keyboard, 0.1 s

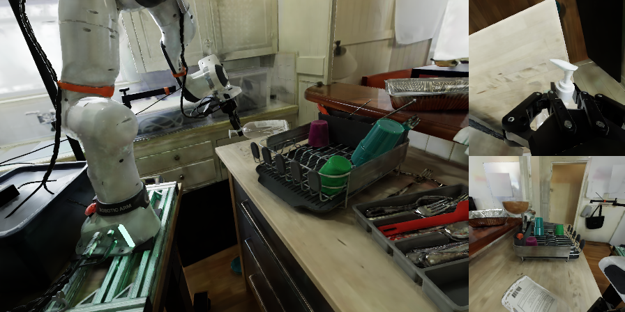R -11 369 1007, 30 95 1, 2 -2 100, 30. Camera 426, -5 44 90, 99 10 0

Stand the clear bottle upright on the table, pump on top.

> a5 r20 w2 e1 j5 x30
